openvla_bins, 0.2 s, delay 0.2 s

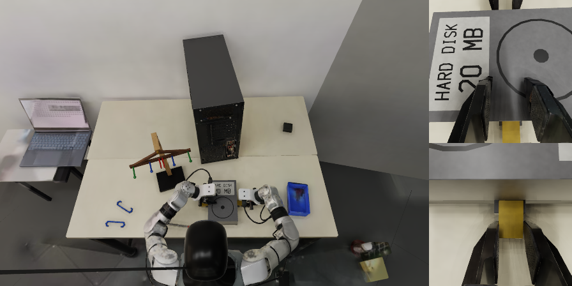R 132 274 1156, -55 42 72, 1 -86 52, 21. L 2 245 1113, 73 35 59, -1 86 -50, 31. Camera 1147, -3 -53 -85

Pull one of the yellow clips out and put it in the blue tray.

133 127 128 128 128 128 0 128 128 128 128 128 127 93
